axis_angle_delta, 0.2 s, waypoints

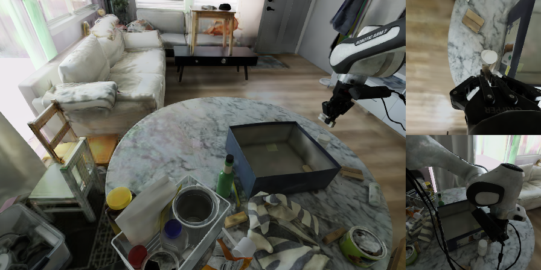R 524 -428 146, -3 3 -100, 46 89 1, 16. Camera 373 423 585, 56 -54 -63, -65 -75 5

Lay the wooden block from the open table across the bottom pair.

position: -3.7 1.7 1.3; rotation: 0.43 -0.54 -0.72 7.6; gripper: 0.0
